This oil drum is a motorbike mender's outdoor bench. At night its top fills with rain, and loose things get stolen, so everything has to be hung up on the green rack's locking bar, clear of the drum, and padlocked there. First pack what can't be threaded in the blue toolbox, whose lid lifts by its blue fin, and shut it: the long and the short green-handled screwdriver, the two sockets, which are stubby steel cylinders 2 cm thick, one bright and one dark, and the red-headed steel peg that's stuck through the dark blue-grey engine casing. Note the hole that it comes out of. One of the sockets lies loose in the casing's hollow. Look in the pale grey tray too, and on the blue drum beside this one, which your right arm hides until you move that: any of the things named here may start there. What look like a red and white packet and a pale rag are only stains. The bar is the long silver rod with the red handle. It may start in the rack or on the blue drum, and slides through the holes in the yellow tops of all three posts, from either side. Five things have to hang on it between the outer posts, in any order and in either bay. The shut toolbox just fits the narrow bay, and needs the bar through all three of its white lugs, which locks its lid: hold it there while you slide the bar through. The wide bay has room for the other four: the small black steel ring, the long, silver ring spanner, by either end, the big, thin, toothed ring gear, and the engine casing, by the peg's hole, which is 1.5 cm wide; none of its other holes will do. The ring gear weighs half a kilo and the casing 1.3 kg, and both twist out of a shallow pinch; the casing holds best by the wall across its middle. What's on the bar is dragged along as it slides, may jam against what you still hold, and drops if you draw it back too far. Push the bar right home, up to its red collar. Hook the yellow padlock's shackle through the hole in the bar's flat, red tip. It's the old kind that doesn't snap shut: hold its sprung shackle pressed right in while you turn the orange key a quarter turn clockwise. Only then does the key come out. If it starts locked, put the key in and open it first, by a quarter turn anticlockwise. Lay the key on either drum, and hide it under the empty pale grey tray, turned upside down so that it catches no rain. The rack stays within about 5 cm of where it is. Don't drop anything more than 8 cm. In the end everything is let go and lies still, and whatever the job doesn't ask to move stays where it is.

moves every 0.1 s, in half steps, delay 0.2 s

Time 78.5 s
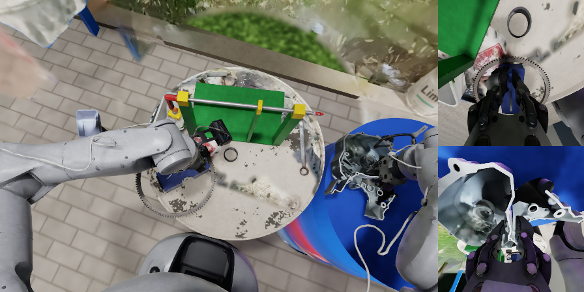C574 R611687280492600497485496401021e569577239 L488691295523596512547500412006e396627272

hold
R500500500499500498480 L498502501500500500527
R500500500499500498480 L498502501500500500527
R498500501500500500491 L499500503500500500519
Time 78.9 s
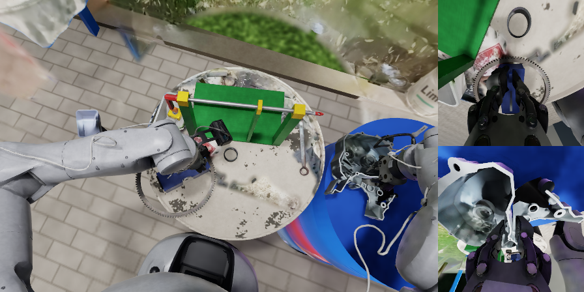C574 R611687280493600497485496401010e569577239 L488691295523597512547500412012e396626272

R500498500500500500495 L497502503500498500505
R500498500500500500495
R500500500500500500495
hold
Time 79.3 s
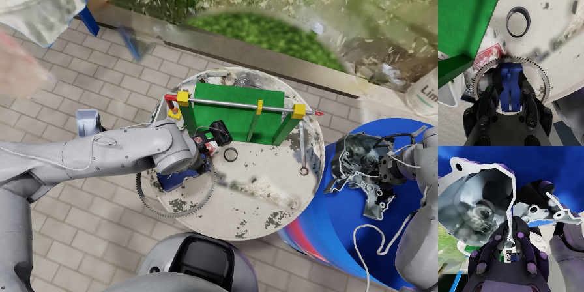C574 R611687280493600497485496401006e569577239 L488691294524596512547499412031e394625272

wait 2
R500486500 L488472502505496496500
R500472500 L479444500508496493500
R501464502 L481432500510496491500
R501450510 L480444509518492484500
R499440511 L473456513526490477500e429468462
R492438509 L468462510526488475500e423470451
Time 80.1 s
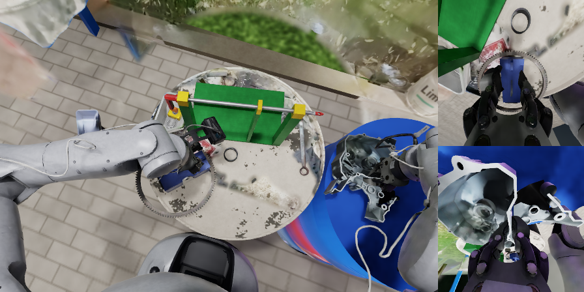C574 R610683278492600495485494401006e568574238 L484681295529593520551503414032e387622268

R483438507 L466464511526488475500
R474442504 L469462514527488474500
R468442506 L467462515526486475500
R481462506 L470462516526486475500
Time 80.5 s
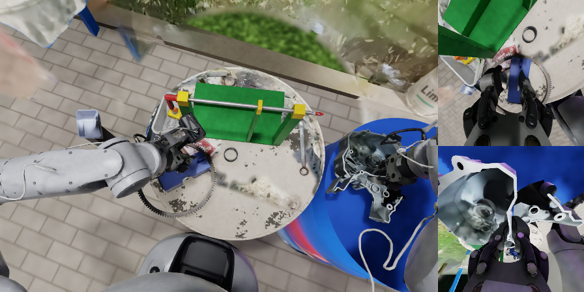C574 R606673278492600495485494401006e564568236 L478673298543580541559508420032e373617258

R495478510 L470462518526488475500
R502488508e483502507 L471460520526488475500
R502488508e482504508 L469460523526486475500
R504492507 L471462522524486476500
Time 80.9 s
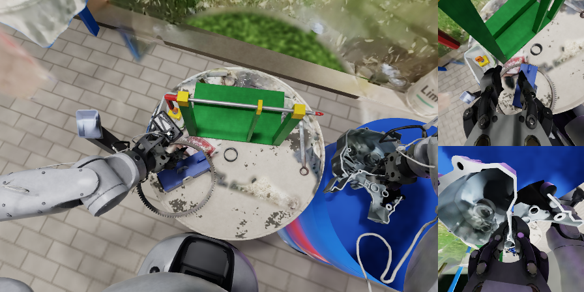C574 R603670278492600496485495401006e561564235 L472665303553562559568511428032e363611248

R504492505 L473464519524488476500
R504492507 L478466518524488476500
R504490507 L480472515524486476500
R504490507e487504506 L485474511523486474500
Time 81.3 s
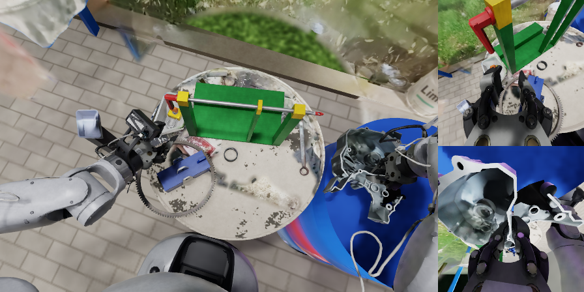C574 R603670278492600495485494401006e559565236 L467657308556539573577509437032e359607241

R504490507e485506507 L485478511521486474500
R504492507 L490478509523488474500
R504492507 L492478509523488474500
R502492508 L498488513515492481500
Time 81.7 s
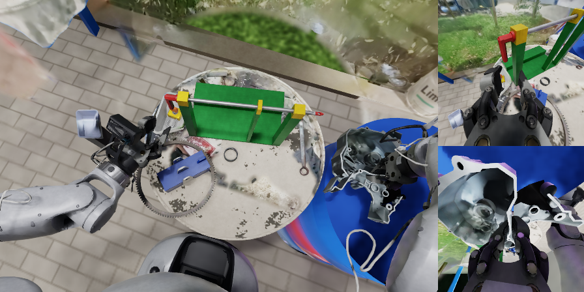C574 R603670278492600495485494401006e557565237 L464650311553513584584504446032e359610241

R502490508 L505494515507496489500
R502490508 L507490515506496494500
R504490507e487504506 L507488515506496494500
R504490507e487506506 L504488513506498494500
